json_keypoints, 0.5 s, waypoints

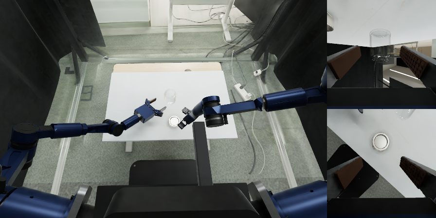R 386 -105 129, 17 17 -97, 70 -71 0, 75. L 532 26 67, 65 -66 -38, 71 70 1, 75. Camera 14 19 1007, 45 -1 -89, -2 -100 0
{"right": {"points": [365.5, -125.7, 245.8, 353.1, -71.7, 129.3, 419.6, -138.8, 129.4]}, "left": {"points": [453.5, 104.5, 112.2, 565.7, 59.4, 66.9, 497.9, -7.8, 66.4]}}

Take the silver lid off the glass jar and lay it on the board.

{"done": true}
